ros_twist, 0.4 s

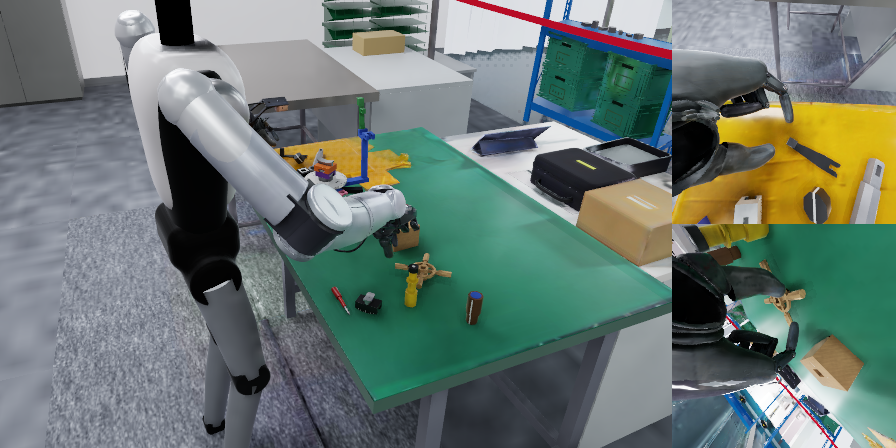R 435 -263 64, 24 -21 -95, 68 73 1, 36, tips 73 131 69, 41 138 145, 26 99 68, 2 107 72, -20 113 68. L 425 514 59, 55 -33 -76, -52 -86 0, 35, tips 52 -123 93, 5 -136 149, -8 -97 68, -29 -99 69, -49 -97 67. Camera -161 -1176 768, 38 77 -51, 90 -44 0

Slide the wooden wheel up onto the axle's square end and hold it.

right_twist: {linear: {x: 0.003, y: -0.015, z: -0.011}, angular: {x: -0.03, y: -0.03, z: 0.02}}
right_gripper: {position: 0.034}
right_thumb: {thumb_x: 0.000, thumb_y: 0.000, thumb_z: 0.000}
right_index: {index_x: 0.000, index_y: 0.000, index_z: 0.000}
right_middle: {middle_x: 0.000, middle_y: 0.000, middle_z: 0.000}
right_ring: {ring_x: 0.000, ring_y: 0.000, ring_z: 0.000}
right_little: {little_x: 0.000, little_y: 0.000, little_z: 0.000}
left_twist: {linear: {x: 0.000, y: 0.000, z: 0.000}, angular: {x: 0.00, y: 0.00, z: 0.00}}
left_gripper: {position: 0.033}
left_thumb: {thumb_x: 0.000, thumb_y: 0.000, thumb_z: 0.000}
left_index: {index_x: 0.000, index_y: 0.000, index_z: 0.000}
left_middle: {middle_x: 0.000, middle_y: 0.000, middle_z: 0.000}
left_ring: {ring_x: 0.000, ring_y: 0.000, ring_z: 0.000}
left_little: {little_x: 0.000, little_y: 0.000, little_z: 0.000}
